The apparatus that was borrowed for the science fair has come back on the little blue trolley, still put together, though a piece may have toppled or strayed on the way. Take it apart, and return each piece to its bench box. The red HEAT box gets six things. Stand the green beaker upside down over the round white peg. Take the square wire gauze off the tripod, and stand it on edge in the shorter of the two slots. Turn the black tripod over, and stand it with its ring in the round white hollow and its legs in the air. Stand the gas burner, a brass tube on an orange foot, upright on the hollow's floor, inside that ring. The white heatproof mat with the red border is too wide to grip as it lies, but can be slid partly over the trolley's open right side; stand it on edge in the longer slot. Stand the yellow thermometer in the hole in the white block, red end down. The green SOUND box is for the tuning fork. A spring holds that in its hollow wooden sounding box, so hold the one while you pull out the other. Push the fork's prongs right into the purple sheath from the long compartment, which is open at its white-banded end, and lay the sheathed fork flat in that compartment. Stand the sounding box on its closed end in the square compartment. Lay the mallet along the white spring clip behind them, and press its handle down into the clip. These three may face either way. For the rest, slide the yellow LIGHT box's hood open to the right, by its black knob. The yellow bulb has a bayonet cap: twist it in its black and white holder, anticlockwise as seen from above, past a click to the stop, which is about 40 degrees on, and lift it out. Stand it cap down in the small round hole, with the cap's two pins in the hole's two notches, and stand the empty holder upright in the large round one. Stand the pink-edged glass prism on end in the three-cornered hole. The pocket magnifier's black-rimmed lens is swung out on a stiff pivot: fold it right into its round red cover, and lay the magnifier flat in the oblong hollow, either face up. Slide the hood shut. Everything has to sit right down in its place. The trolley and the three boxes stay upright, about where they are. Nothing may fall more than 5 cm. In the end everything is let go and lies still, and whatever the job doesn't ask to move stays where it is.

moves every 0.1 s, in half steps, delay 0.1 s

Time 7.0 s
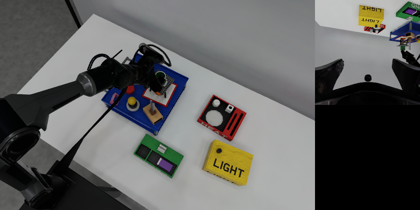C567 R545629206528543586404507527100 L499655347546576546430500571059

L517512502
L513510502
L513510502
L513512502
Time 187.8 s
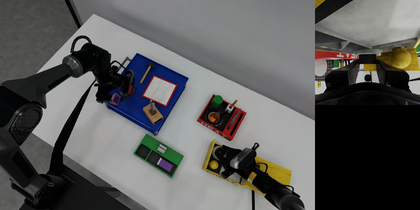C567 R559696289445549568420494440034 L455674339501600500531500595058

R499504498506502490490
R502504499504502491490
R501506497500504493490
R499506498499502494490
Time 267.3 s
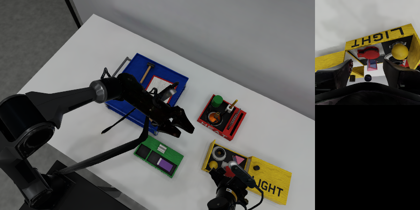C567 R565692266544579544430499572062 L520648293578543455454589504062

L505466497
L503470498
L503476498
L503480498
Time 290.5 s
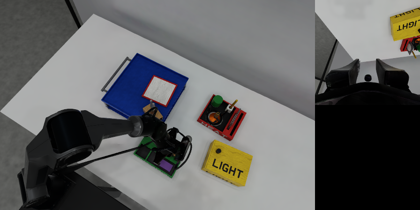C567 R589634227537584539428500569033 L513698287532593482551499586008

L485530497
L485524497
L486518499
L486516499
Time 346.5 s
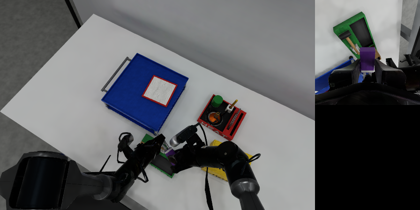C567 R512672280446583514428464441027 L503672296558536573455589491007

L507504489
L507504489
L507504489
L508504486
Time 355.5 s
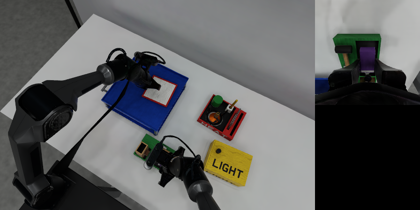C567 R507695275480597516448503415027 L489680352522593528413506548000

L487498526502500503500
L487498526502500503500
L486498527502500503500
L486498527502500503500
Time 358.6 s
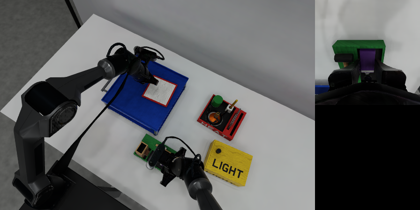C567 R509700275481597517447504415027 L486680358518594530414500551000

R494502497
R494502497
R494502497
R494502497
R494502497
R496502498
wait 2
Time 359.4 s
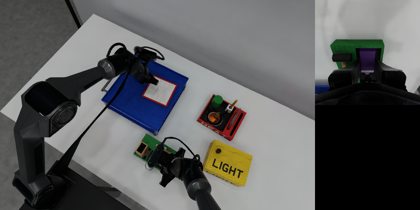C567 R508700275481597516448504415027 L486680358518594530414500551000

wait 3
L500506500
L499510503
L499516503501500502500
L498522501
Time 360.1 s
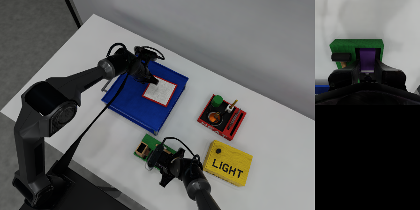C567 R508700275481597517448504415027 L486680359518593530414501551000

L495522499
L495526496
L494528497
L493528495
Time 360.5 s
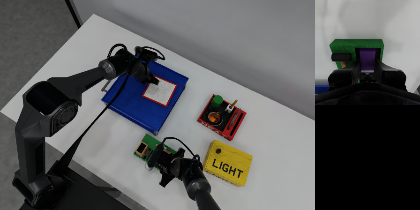C567 R508700275481597517448504415027 L487681359519593531414501551000

L492530493
L492532493
L492530493
L493530495
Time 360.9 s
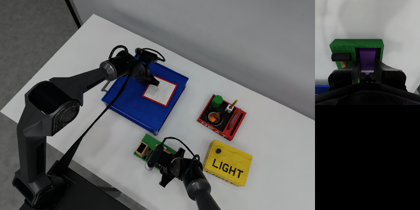C567 R508700275481597517448504415027 L487683359519593531414501551000

L491532496
L491528496
L490524494
L490520494
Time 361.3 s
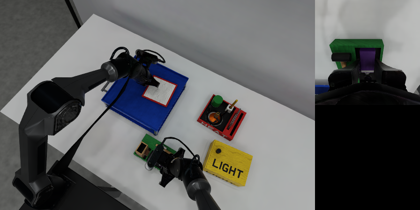C567 R508700275481597517448504415027 L487685359520593531414501551000

L489520493
L489520493496500505500
L489520493496500505500
L500500500500500500500
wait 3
R500500500500498500514 L499504498
R500500500500498500510 L499508498
R507478496498500501507 L511508487
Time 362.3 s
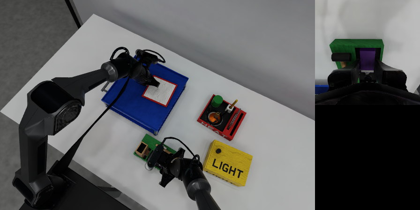C567 R508700275481597516448504415032 L488685360520593532414501551000

R515456494498504501500 L522508478498500504500
R518440492 L533508469496500505500
R519436493 L537508464493500504500
R516452495 L527508471493500504500
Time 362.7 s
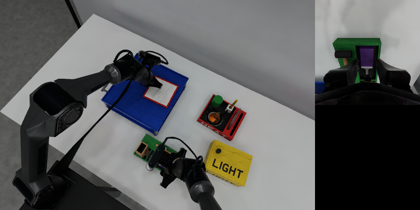C567 R509695274480597516447503415036 L491685358519592533414500551000

R508476498500500500500 L522506474493500504500
R503490501502498499500 L520506475495500503500
R502496503 L522508474495500503500
R502496503 L517506478495500503500
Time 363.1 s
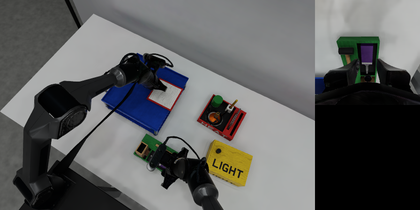C567 R509692273480597516447503415036 L495685355519593532414500551000

R501496502 L514506480496500505500
L512506481496500505500
R501496502 L514506480495500503500
R501496502 L514506480495500503500
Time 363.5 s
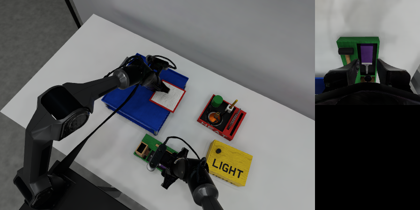C567 R509692273480597516447503415036 L497685353518593532414500551000

R501496502 L510504485
R501496502 L504502491
R501496502 L500504493
L500504493
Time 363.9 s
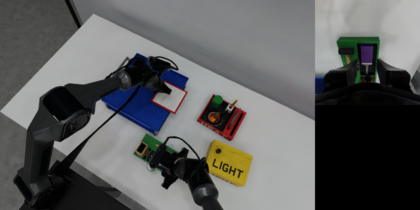C567 R509692273480597516448503415036 L498685352518593531414500551000

L500502493
R499496503 L500502493
R499496503 L500504493
R499496503 L499504494
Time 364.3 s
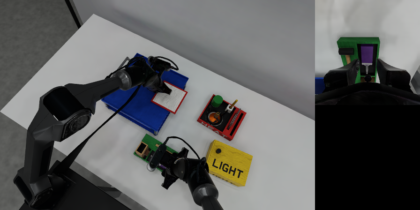C567 R510692273480597516448504415036 L498685352518594531414500551000

L500502496
L500502496
hold
hold
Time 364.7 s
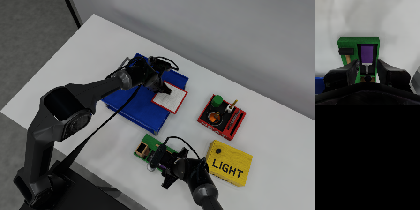C567 R510692273480597516448504415036 L498685351517594530414499551000

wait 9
R502494520508508502490 L498482504502500499500
R504488539516518504490 L492464509
R505480557526530508495 L490452511
R509474567529536511500 L489440513
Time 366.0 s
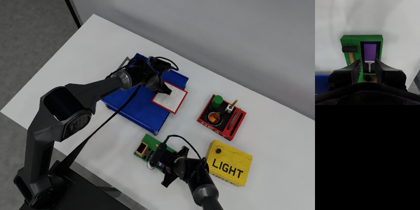C567 R510691276481596521445507417027 L498685351516594529414499551000

R511472563529542513500 L497448518506500494500
R516472555525542515500 L503458521508500493500
R520474546520544518500 L501468522508498493500
R521474541517546520500 L501468522509498495500
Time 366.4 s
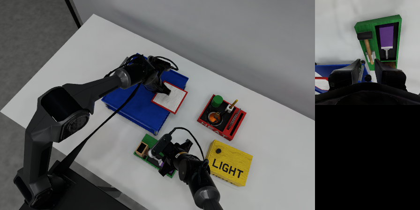C567 R510686287481590540429516431027 L497683349515595526414499552000

R526474536515546521500 L501468522509498495500
R526474533515546521500 L501470522509498495500
R529476530513546522500 L501470522508498493500
R528476528511546523500 L501470522508498493500
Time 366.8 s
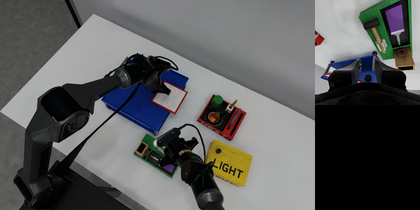C567 R512681293482584552414512450027 L497683349515595526414499552000

R531478526512546525500 L500472521508498493500
R533478525511546526500 L500476516507500496500
R540466537522538515500 L502486511505500497500
R544456551533528504500 L502494508
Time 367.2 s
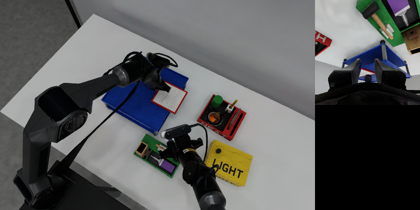C567 R515677297485578561404502473027 L497680351516595528414499551000

R538464541529518497500 L502498503
R533470529523522508500
R530474520517528518500
R535476517517534525500
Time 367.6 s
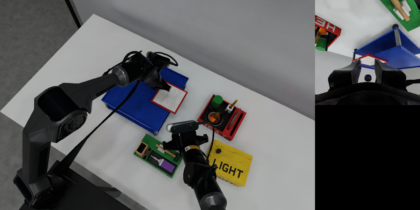C567 R519672303492568572401504486027 L497679352517594529414499551000

R541478515516536528500
R543478514515540530500
R543478514515540530500
R545480513514538529500
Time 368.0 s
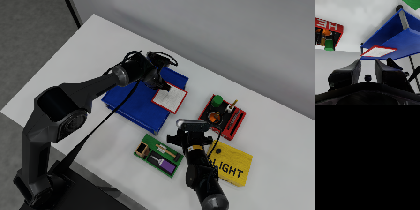C567 R523668306497562579401490504027 L497679352517594530414499551000

R546482512515538530500
R545484511516540532500
R545486511516538532500
R545488511516538532500
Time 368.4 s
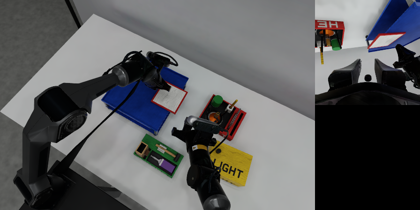C567 R528664309503555583406473521027 L497679352517594530414499551000

R548490511518538531500
R548494511520536530500
R548498511520536530500
R546502512520534530500
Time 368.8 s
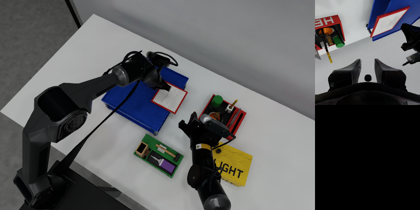C567 R533660311510547588418454534027 L497679352517594530414499551000

R546504512520534530500
R543506514523532531500
R541506518524530530500
R534506522527528531500
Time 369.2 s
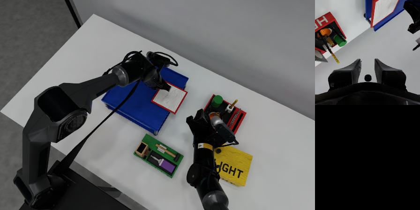C567 R538660313517539590434437540027 L497679352517594530414499551000

R530504524528526532500
R522508526531520533500
R513514527531516533500
R499522531533510532500
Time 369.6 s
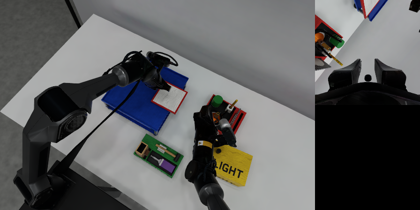C567 R542661317523530593453420537027 L497679352517594530414499551000

R489526532533506532500
R473534534533498532500
R462540534533492532500
R450548529531486533500
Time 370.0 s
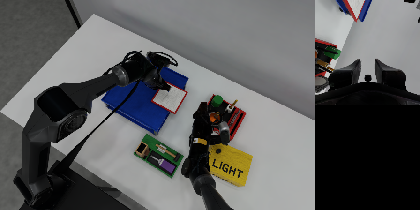C567 R540666323522518596471407524027 L497679352517594530414499551000

R443552526528482532500
R458536515519486521500
R459534510515486517500
R462532506512486516500
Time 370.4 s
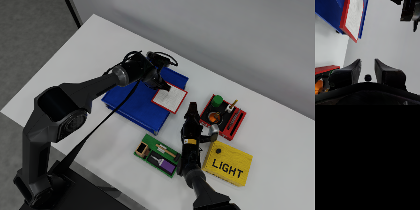C567 R532674327512509599486402511027 L497679352517594530414499551000

R464534505512486516500
R467534503510486513500
R473528502508488509500
R477520500507490508500
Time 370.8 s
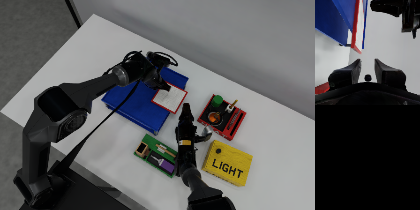C567 R526679328504505600494400505027 L497679352517594530414499551000

R481516499506492506500
R485516497506494506500
R486516499505494504500
R487516498505494504500
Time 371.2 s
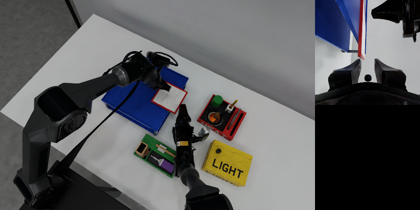C567 R523682328500503600498400503027 L497679352517594530414499551000

R487516498505494504500
R491512496504496502500
R494508497
R498506497
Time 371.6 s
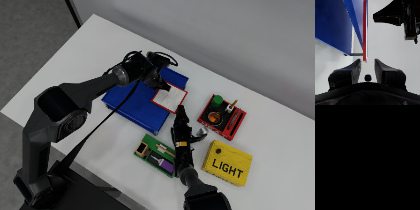C567 R521684328497503600501400503027 L497679352517594530414499551000

R499504498
R501504497
R501504497
R501504497
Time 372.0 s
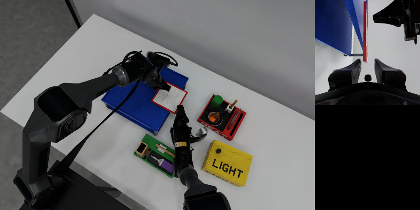C567 R521684328497502600501400502027 L497679352517594530414499551000

hold
hold
hold
hold
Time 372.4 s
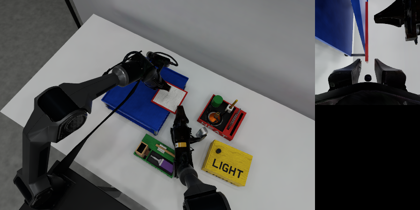C567 R521684328497502600501400502027 L497679352517594530414499551000

hold
R507500517499502498500
R511504531
R514506536
R514512529494504497500
R511514523493502495500
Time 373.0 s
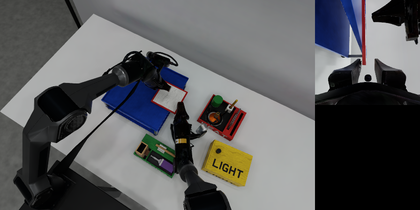C567 R522683332497500600501400500027 L497679352517594530414499551000

R508514521493502495500
R508510521494502497500
R508510521494502497500
R501506513497500499500
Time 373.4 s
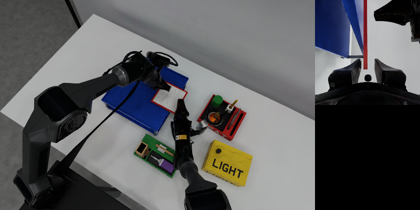C567 R522684335498500600500400500027 L497679352517594530414499551000

R497502506498500501500
R497504502
R497504502
R498504501
hold
R499504503
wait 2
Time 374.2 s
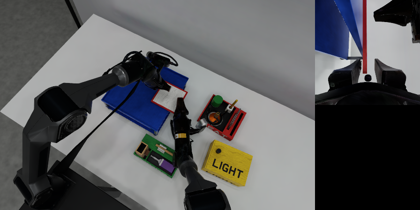C567 R521684336497500600500400500027 L497679352517594530414499551000

R500504500
R502504499
hold
hold
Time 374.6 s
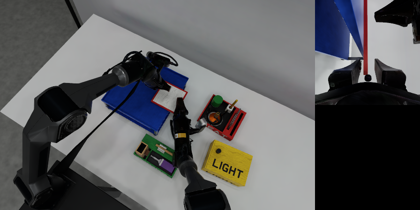C567 R521684336497501600500400501027 L497679352517594530414499551000

hold
hold
R500500500500500500473
R500500500500500500473
R500500500500500500488
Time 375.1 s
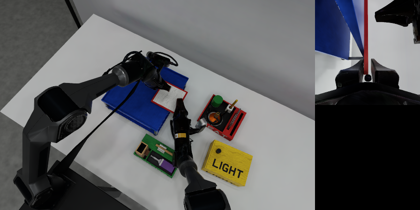C567 R521684336497501600500400501009 L497679352517594530414499551000

hold
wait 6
R515472498501504497497
R531446494499508494496
R555410487503516485496
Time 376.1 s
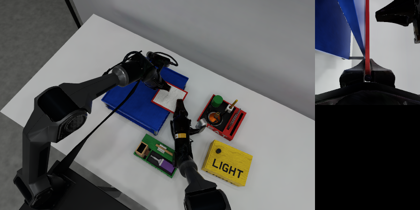C567 R522684336498502600500400502005 L497679352517594530414499551000

R573384483509522476497
R584388474509524467496
R589402467507526461496
R585418462503526457496
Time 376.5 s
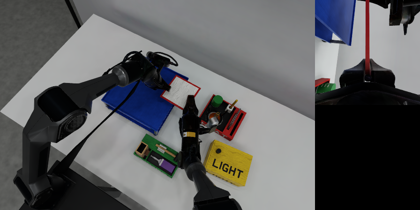C567 R532668333508499600487401500005 L497679352517594530414499551000

R581426460500526456497
R577432457497526455496
R576434456495526456496
R575440454494526457496
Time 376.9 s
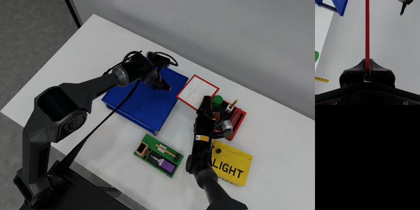C567 R544657326521497598464407505005 L497679352517594530414499551000

R574446452491526457496
R571454452488526456496
R570458453487526457496
R566464455482524457496
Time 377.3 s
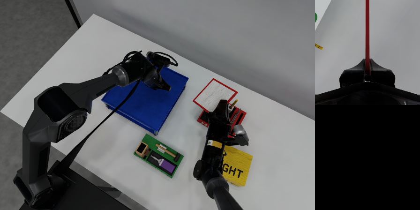C567 R555650319533497595445418517005 L497679352517594530414499551000

R563470457480524458496
R562478459477522460496
R558486461473522462497
R556496465470520464496
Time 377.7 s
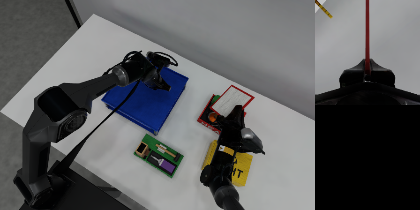C567 R564645312543499590431435532005 L497679352517594530414499551000

R554502469466518466496
R550512475463516468496
R546518480461514469496
R542528489458512471496
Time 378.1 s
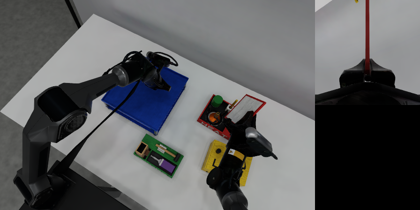C567 R572646308552505585424457549005 L497679352517594530414499551000

R540536497457510474496
R535546512456504480496
R531554526455500482496
R520566535456496488496
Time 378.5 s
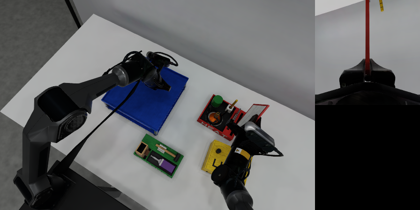C567 R578652307557517580422481560005 L497679352517594530414499551000

R512568537464494493496
R507560533473492497496
R504548528478494499496
R505532520486496499496
